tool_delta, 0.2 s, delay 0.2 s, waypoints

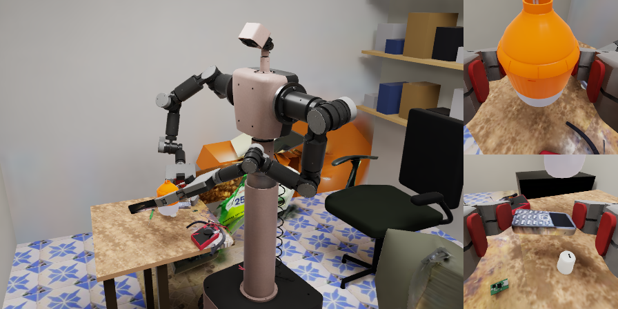R -224 830 1640, 11 28 -95, -99 3 -11, 76. L -274 738 1510, -81 47 34, 40 3 92, 73. Base. Camera 912, 0 34 94, 100 0 0

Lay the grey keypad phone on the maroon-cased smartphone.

R459640405477497507492 L501500500499500499498 B500500500
